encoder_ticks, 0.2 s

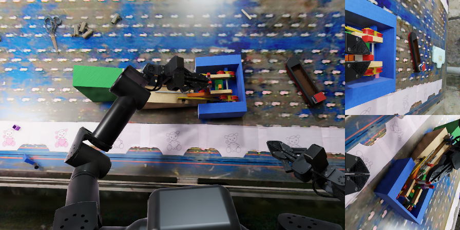R joints -24 -122 80 -139 -57 -21 5, 268 -283 201, 54 54 -65, 70 -71 0, 0. L joints -43 21 -43 -77 13 22 -59, 519 -67 146, 5 -86 -51, -100 -6 0, 11. Camera 153 -7 1102, 24 7 -97, 1 -100 -7
1778,664,2959,467,1400,1810,2106,0,1558,2281,1554,1174,2193,2295,1376,11

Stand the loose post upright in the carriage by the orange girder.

1778,664,2959,467,1400,1810,2106,0,1559,2286,1555,1171,2196,2294,1374,0
